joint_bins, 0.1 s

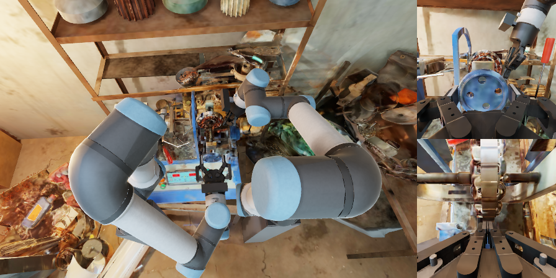R joints -182 -101 133 -121 -70 -92, 356 -102 152, 0 34 -94, 100 0 0, 1. L joints -304 -78 132 -54 -34 -182, 180 -30 170, 100 1 0, 1 -100 4, 73. Camera -200 -5 1027, 48 -1 -88, -6 -100 -1

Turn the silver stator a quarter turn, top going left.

128 129 129 127 128 128 0 128 128 128 128 128 117 218
